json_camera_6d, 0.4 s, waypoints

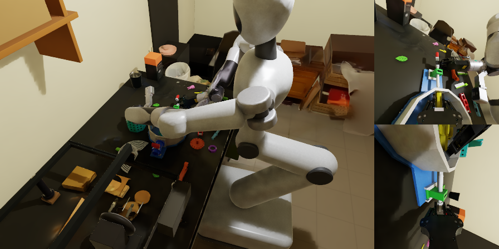R -47 -123 1464, -85 16 51, -45 -72 -52, 18. L -91 -35 1370, 54 3 84, 83 -20 -52, 20. Camera 976, 0 -72 -69
{"right": {"position": [-0.047, -0.123, 1.464], "rotation": [-0.279, 0.674, -0.684, -0.453, -0.721, -0.525], "gripper": 0.018}, "left": {"position": [-0.091, -0.035, 1.370], "rotation": [-0.155, -0.979, 0.135, 0.828, -0.203, -0.523], "gripper": 0.020}}

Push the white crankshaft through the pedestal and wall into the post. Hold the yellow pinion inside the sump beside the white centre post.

{"right": {"position": [-0.049, -0.118, 1.458], "rotation": [-0.278, 0.672, -0.686, -0.452, -0.722, -0.524], "gripper": 0.000}, "left": {"position": [-0.091, -0.035, 1.370], "rotation": [-0.154, -0.979, 0.136, 0.828, -0.203, -0.523], "gripper": 0.017}}
